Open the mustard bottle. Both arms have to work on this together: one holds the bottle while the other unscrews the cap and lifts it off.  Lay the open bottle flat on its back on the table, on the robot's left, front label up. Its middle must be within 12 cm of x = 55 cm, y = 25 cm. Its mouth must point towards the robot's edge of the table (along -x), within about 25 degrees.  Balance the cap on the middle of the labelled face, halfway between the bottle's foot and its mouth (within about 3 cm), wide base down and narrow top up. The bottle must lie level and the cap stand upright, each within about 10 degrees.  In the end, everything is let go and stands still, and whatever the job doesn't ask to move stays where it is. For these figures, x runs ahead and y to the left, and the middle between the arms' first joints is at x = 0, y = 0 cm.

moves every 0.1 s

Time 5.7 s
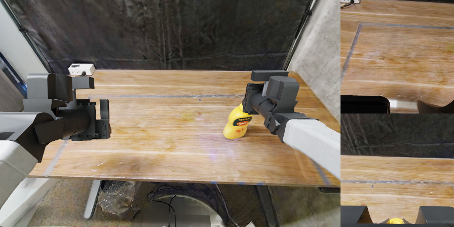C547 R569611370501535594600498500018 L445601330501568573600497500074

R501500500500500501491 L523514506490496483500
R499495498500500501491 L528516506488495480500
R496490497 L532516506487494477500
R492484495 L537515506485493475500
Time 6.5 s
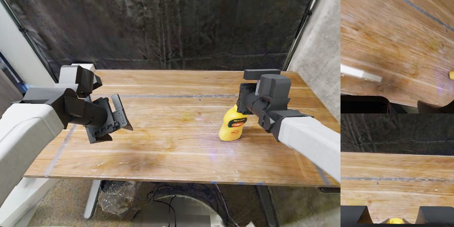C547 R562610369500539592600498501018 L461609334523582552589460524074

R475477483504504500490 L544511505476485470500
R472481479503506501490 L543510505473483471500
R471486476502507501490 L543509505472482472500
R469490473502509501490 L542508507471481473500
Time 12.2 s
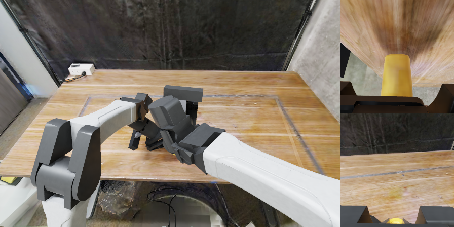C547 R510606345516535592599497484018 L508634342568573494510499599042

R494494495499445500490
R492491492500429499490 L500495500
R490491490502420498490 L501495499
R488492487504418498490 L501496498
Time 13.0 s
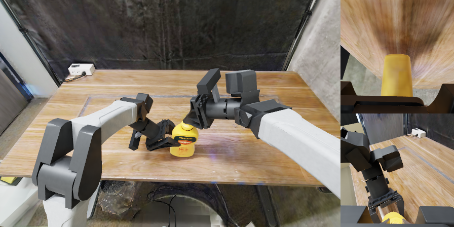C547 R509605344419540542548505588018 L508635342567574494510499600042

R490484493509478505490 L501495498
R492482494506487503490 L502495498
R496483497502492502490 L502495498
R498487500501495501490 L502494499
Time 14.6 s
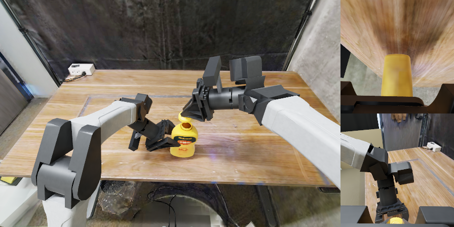C547 R507596343411534531533500594018 L508634342569572493510499599042

L500498501
hold
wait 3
R502500499500502500490 L499496501503501502490
R504498499500504500490 L498493501506503504490
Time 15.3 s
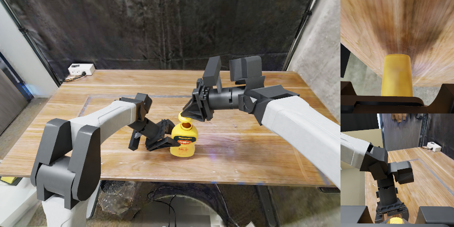C547 R507596343411535531533500594018 L508633342569572494510499599042

R510496498499508500490 L495489503512506508490
R515493496500512499490 L493487507518510512490
R521489494500516499490 L487487513529516519490
R523482493502518500490 L483490517537521524490
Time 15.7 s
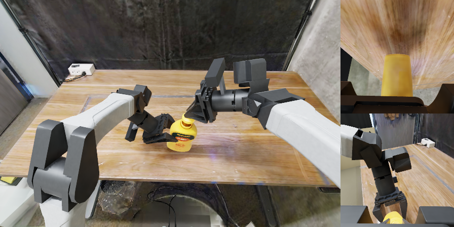C547 R510597342414536537540502592018 L506629343563578498517488598042

R523479494502519500490 L473499518541529534490
R523483494501518500490 L463507518542534542490
R519489495500516500490 L453518521540537549490
R516493496500513500490 L444526523537538553490
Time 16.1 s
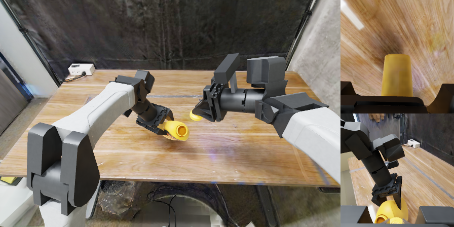C547 R516591341422536551554500584018 L497628350534592522558462572042

R510495497500509501490 L438522529533537557490
R507496497501506501490 L435513535532536559490
R505496496501505501490 L432509535526534562490
R505495495501504500490 L430509532521531564490
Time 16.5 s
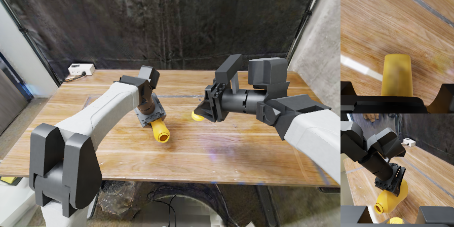C547 R517592341424537553558501582018 L484631361504589546589476538042

R504494495502503501490 L429515520511525565490
R504493495502503501490 L430518511505521565490
R503494496 L436517505500516562490
R502497498 L442514500497512560490
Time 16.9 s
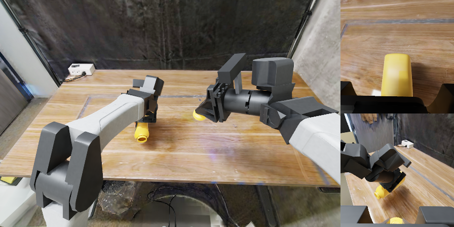C547 R518590340425535556559500580018 L465634370468569565594531514042

L451514496494508553490
R500503500 L459518492491504547490
L469525490490502537490
L477532489490500529490
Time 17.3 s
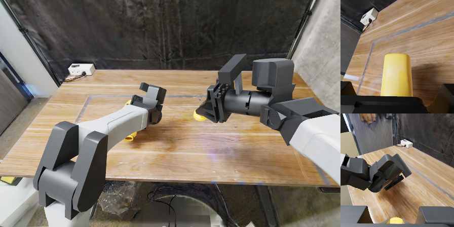C547 R518590340425535556560500580018 L456634372449551569577562511042

L484538488489500522490
L488539488489499518490
L491535490491499515490
L493531490492499512490
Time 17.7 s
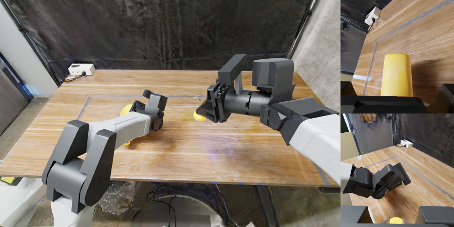C547 R518590340425535556560500580018 L453639371443547567570571509042

L495526490492500510490
L496524491493500509490
L497523492493500508490
L497523492493499507490
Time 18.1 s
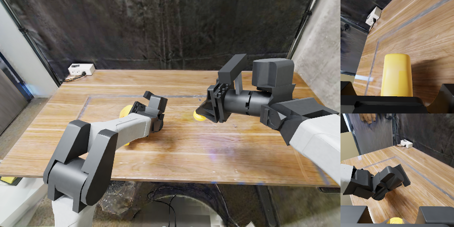C547 R518590340425535556560500580018 L452640371442546567568573508042

L497523492493499507490
L497523492493499507490
L498519493494500505490
L498510494496500503490
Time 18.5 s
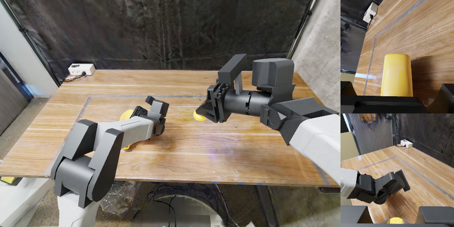C547 R518590340425535556560500580018 L452645369440547565564576504042

L499503497
hold
hold
hold
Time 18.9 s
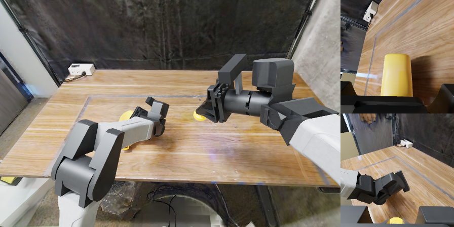C547 R518590340425535556560500580018 L451645368439547564564577504042

hold
L500501500500500500527
L500500501500500500527
L500501500500500500519
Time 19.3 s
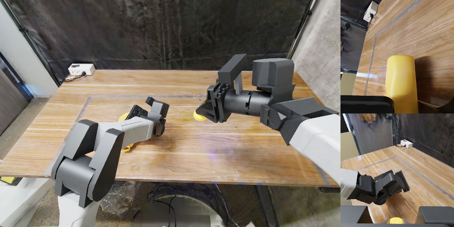C547 R518590340425535556560500580018 L451645368439547564563577504069

hold
hold
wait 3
L505500499
L509499497
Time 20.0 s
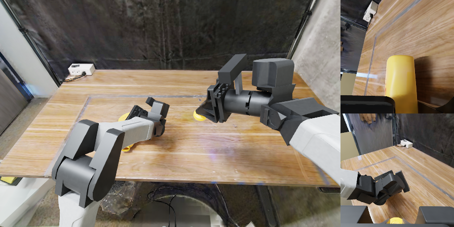C547 R518590340425535556560500580018 L452646368439547564563578503069

L516497495
L521494494
L527489496505499498506
L531484500507499497506
